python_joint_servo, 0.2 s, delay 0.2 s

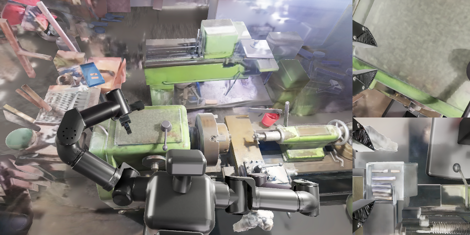R joints -20 -94 80 -126 7 27 29, 146 -412 -233, 0 0 -100, 99 14 0, 80. L joints 21 129 30 -117 77 67 -41, 386 337 117, 0 0 -100, -84 -55 0, 39. Camera -200 23 1154, 56 2 -83, 7 -100 2
right.servo_j([-0.353, -1.643, 1.404, -2.207, 0.128, 0.479, 0.498])
right.gripper.move(0.080)
left.servo_j([0.367, 2.253, 0.528, -2.038, 1.349, 1.169, -0.708])
left.gripper.move(0.039)

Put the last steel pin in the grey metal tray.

finish()
